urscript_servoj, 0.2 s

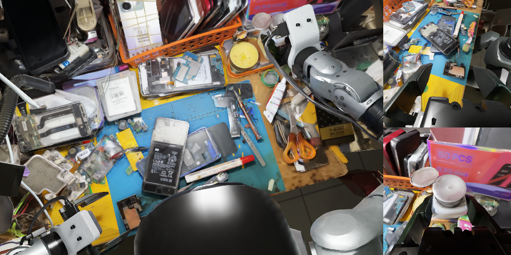R joints -46 -69 45 3 80 16 -11, 383 -225 86, 82 13 -56, 17 -99 1, 52. L joints 55 70 24 -27 -31 -16 -50, 105 169 74, 24 -75 -61, -95 -30 0, 76. Camera 116 18 707, 18 -4 -98, -23 -97 0
servoj([-0.7983, -1.2007, 0.7779, 0.0492, 1.3984, 0.2879, -0.1893]) # right
rq_move(92) # right
servoj([0.9620, 1.2295, 0.4119, -0.4709, -0.5469, -0.2793, -0.8662]) # left
rq_move(18) # left

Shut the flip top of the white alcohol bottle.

servoj([-0.8004, -1.2031, 0.7631, 0.0402, 1.4083, 0.2764, -0.1912]) # right
rq_move(130) # right
rq_move(17) # left
